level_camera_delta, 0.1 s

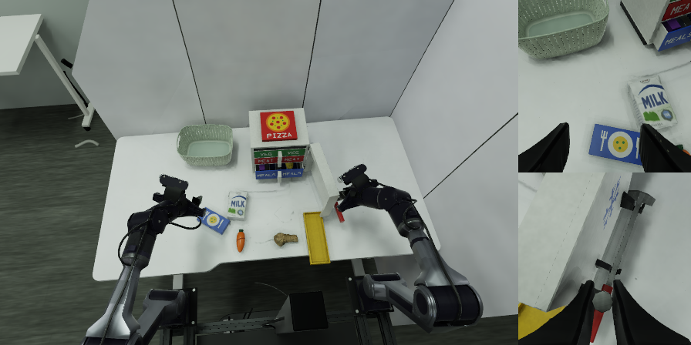R 252 864 397, -32 82 47, 82 0 57, 13. L -220 812 363, 22 75 63, 94 0 -34, 51. Camera 1038, -2 88 48, 100 2 0

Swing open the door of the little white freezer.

R540500532501494499495 L500500500500500500499
